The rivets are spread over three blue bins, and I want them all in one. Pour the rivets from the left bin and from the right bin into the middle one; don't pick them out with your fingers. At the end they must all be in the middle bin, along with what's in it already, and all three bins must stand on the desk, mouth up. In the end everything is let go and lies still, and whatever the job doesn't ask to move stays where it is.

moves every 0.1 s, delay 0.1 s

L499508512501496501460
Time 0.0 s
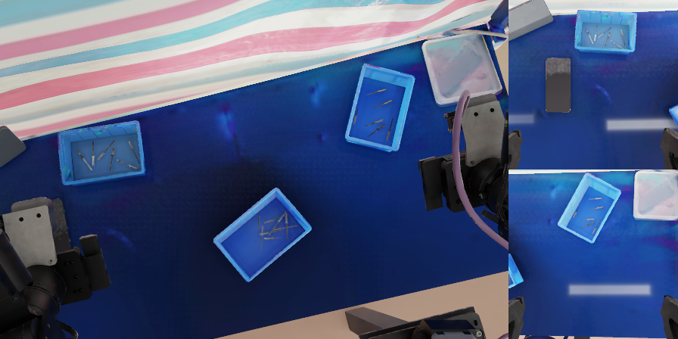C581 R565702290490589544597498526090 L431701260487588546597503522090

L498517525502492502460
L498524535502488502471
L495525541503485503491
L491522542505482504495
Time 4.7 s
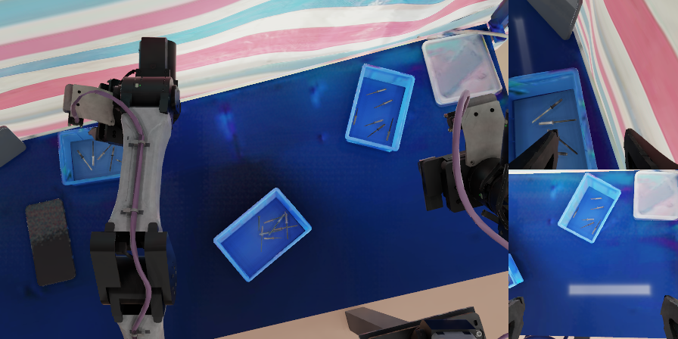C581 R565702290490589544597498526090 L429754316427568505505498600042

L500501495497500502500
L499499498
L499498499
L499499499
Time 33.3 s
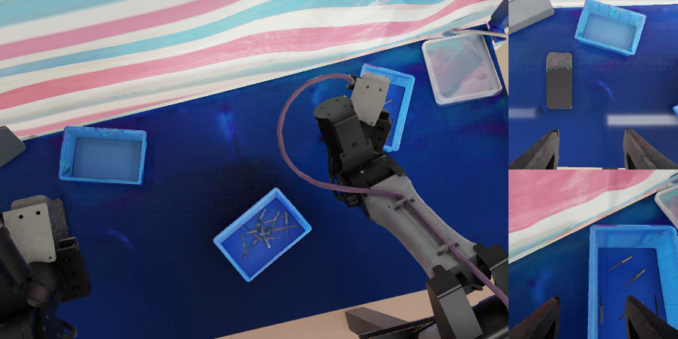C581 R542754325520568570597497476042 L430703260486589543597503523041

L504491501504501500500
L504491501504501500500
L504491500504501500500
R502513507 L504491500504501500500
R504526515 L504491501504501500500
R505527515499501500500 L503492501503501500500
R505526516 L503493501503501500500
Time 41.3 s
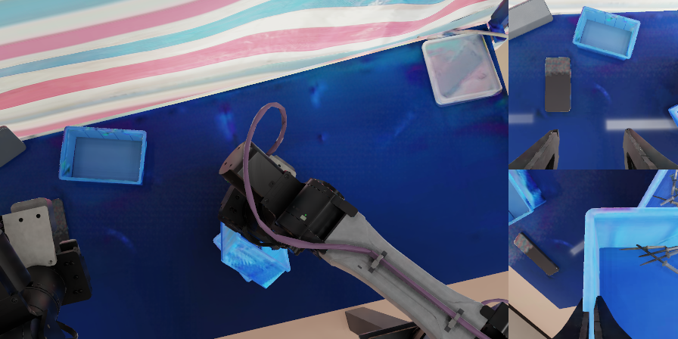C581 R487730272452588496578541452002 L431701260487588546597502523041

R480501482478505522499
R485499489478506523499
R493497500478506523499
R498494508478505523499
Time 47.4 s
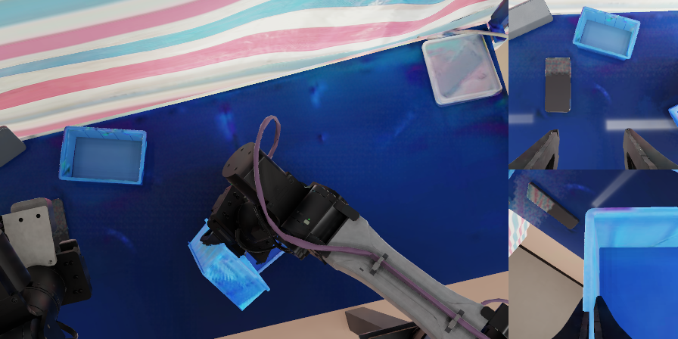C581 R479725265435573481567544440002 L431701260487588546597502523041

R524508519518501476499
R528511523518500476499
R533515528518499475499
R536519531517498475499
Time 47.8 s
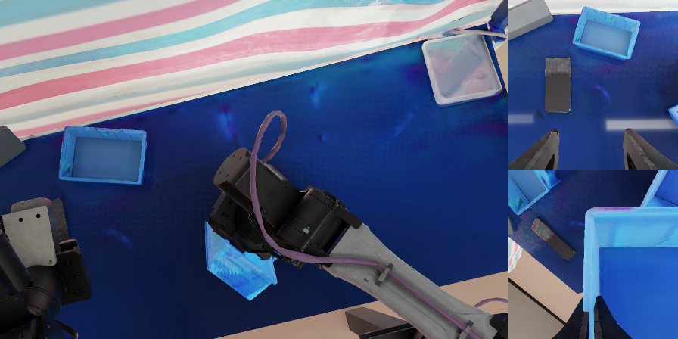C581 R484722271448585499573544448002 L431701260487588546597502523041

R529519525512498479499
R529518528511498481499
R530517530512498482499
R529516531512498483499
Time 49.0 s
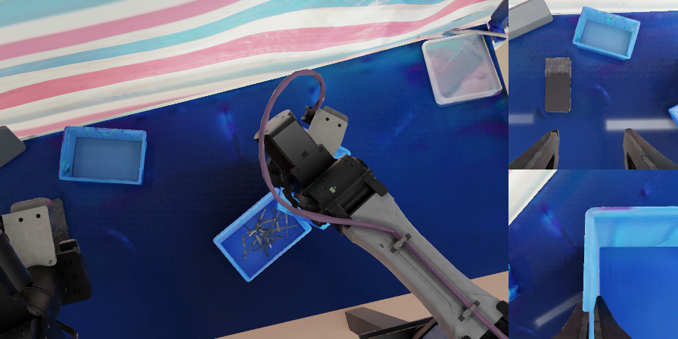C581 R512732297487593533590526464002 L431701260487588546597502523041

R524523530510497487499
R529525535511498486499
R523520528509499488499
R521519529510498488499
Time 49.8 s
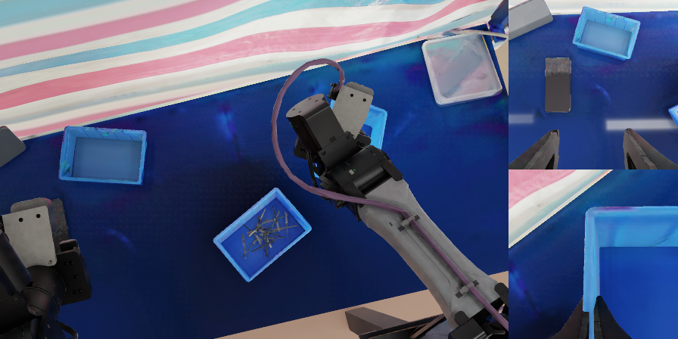C581 R527741312502586550594515471002 L431701260487588547597502523041

R521523531511499487499
R526528534513499486499
R521524528510500488499
R520524529511499488499
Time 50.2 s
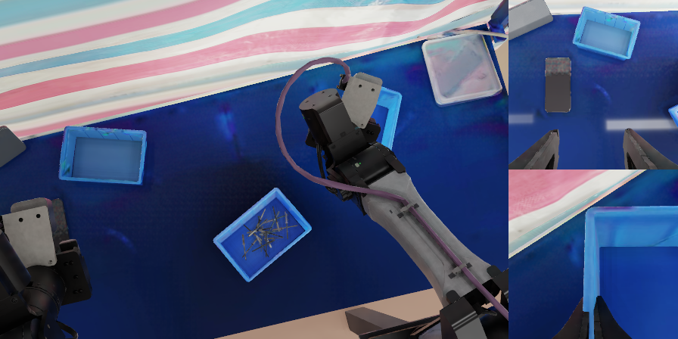C581 R534747319510581558596508473002 L431701260487588547597502523041

R519523531513499487499
R522527532514499486499
R518537524510500489499
R509541517508500493499
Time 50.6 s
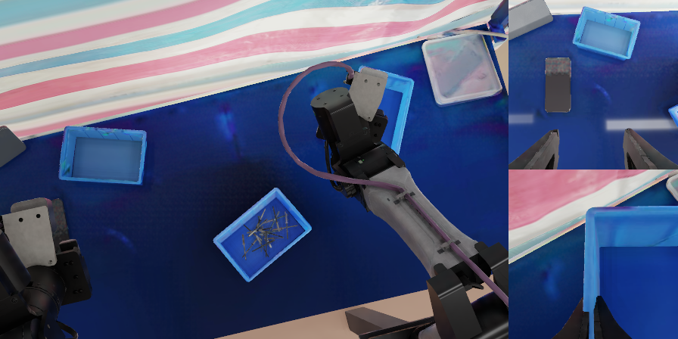C581 R540755326517573566597500475002 L431701260487588547597502523041

R501534511506500496499
R499530508505501498499
R499525507504501498499
R500521506503501499499
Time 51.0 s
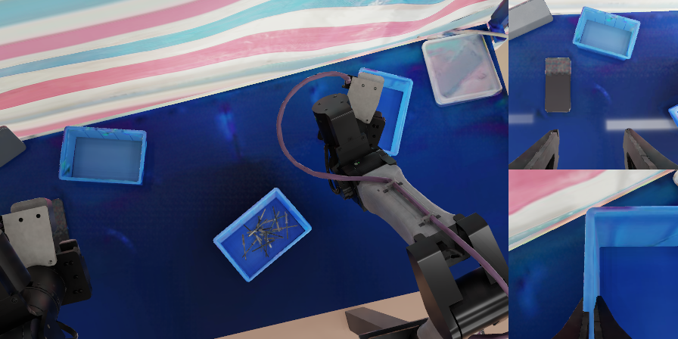C581 R541765328518570569597498476002 L431701260487588547597502523041

R501520503502501498499
R502515501501502498540
R502513500501502498540
R502512499500502498526
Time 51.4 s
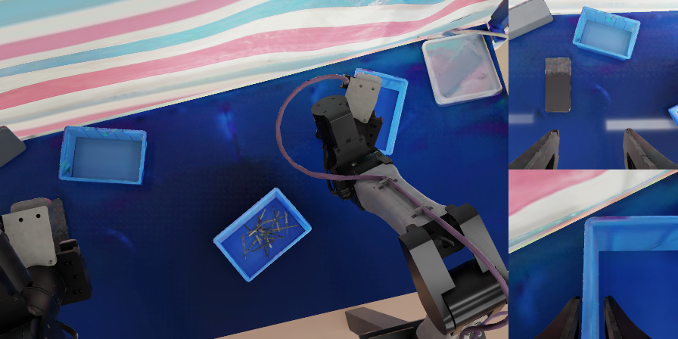C581 R541767330518568571597499476028 L431701260487588547597502523041

R502513498
R503515497498501498500
R503515497498501498500
R502498495498501498500
R502482493498501497500
R505460488494496497500
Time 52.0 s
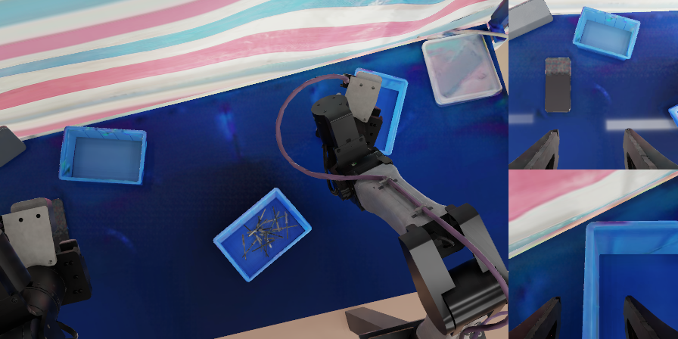C581 R541766330518568571597499476041 L431701260487588547597502523041

R508440486492490498500
R513436475488484499500
R519447463484480499500
R514480464483484497500
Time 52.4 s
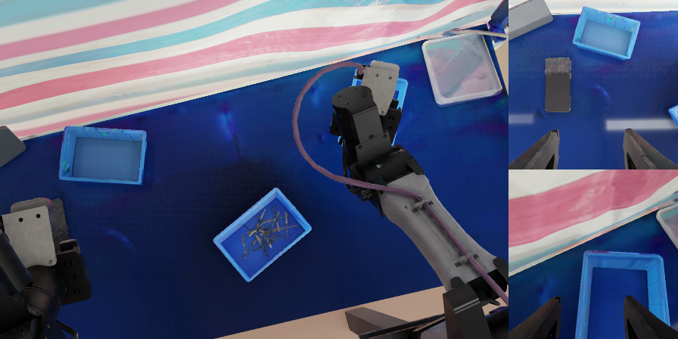C581 R545744326512569571599499484041 L431701260487588547597502523041

R503504474484488497500
R495518485487492497500
R494517492491495498500
R495512497494497499500
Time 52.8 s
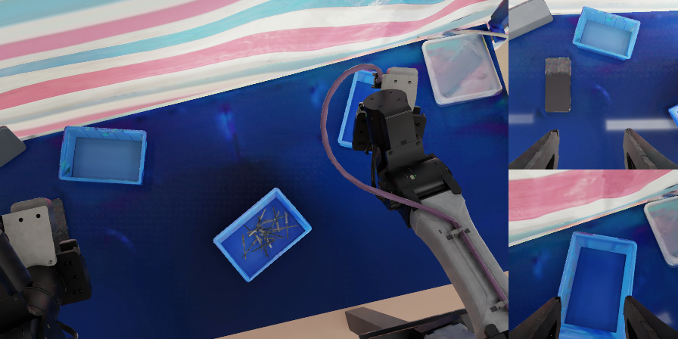C581 R549739319507576565600496494041 L431701260487588547597502523041

R495510500496498500500
R495509501497499500500
R496508502
R496508502
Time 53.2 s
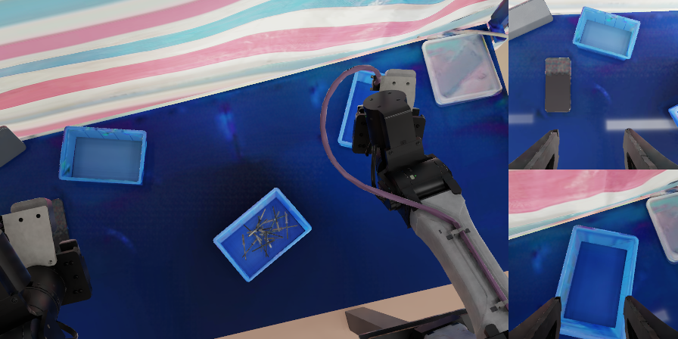C581 R548740318507577564600495495041 L431701260487588547597502523041

R496508502
R496508502
R496508502
R496507502
R496503501
R497500501
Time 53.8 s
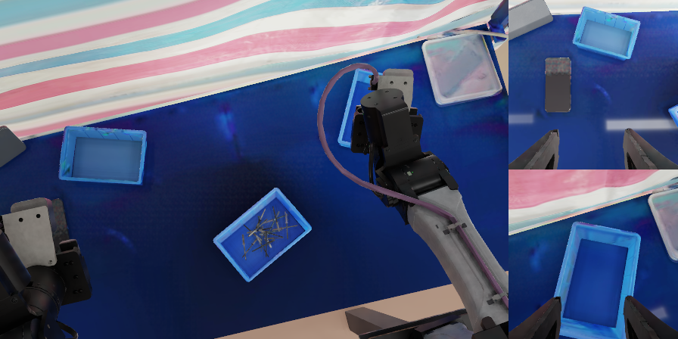C581 R548742318507578562600495495041 L431701260487588547597502523041

R498499501
R498500501
hold
hold
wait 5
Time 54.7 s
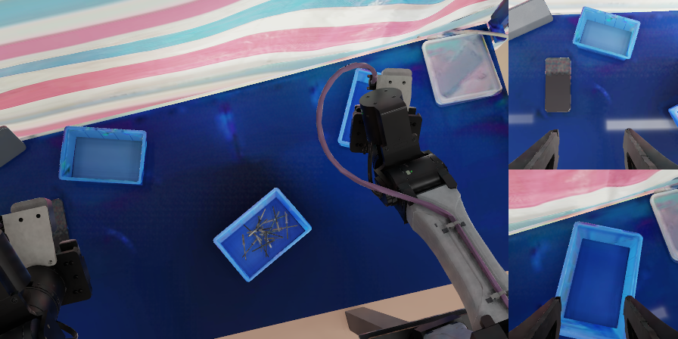C581 R548742319507578562600495496041 L431701260487588547597502523041

hold
hold
hold
hold
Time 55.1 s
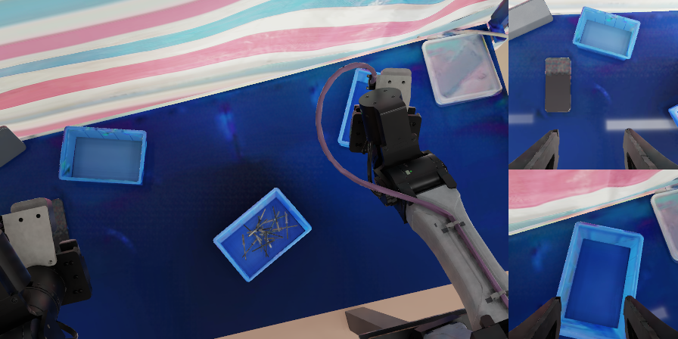C581 R548742319506578562600495496041 L431701260487588547597502523041

hold
hold
hold
hold
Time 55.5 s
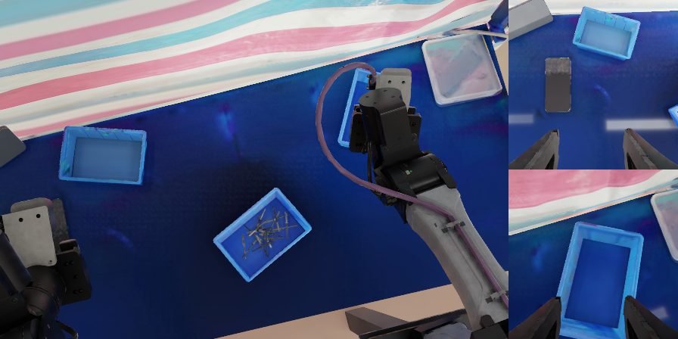C581 R548742319506578562600495496041 L431701260487588547597502523041

hold
hold
hold
hold
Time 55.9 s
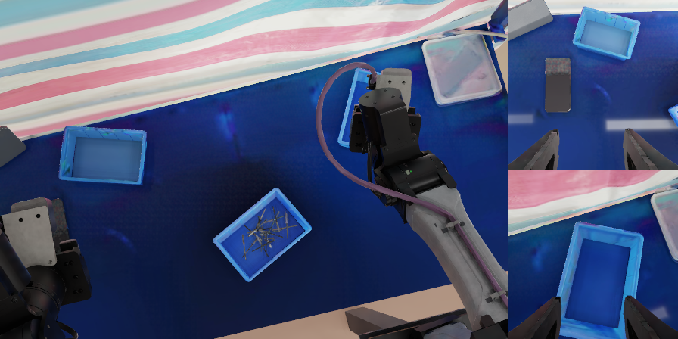C581 R548742319506578562600495496041 L431701260487588547597502523041

done
